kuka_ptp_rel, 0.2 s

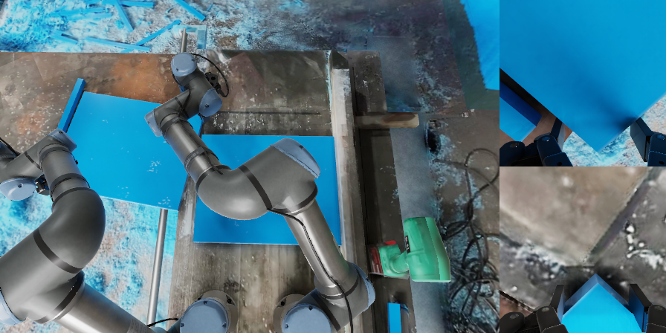R joints -53 -140 -64 -66 90 90, 703 237 14, 0 -1 -100, -81 -59 0, 61. L joints 136 -47 76 -119 -90 98, 409 751 16, -1 0 -100, -80 -60 1, 62. Camera 111 3 1106, 33 3 -94, 4 -100 -2

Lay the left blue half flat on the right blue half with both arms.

R: PTP_REL {A1 0.01, A2 0.67, A3 0.54, A4 -1.26, A5 -0.05, A6 -0.04}
R: GRIP(56.9)
L: PTP_REL {A1 0.01, A2 -0.80, A3 -0.54, A4 1.34, A5 0.05, A6 -0.04}
L: GRIP(57.0)
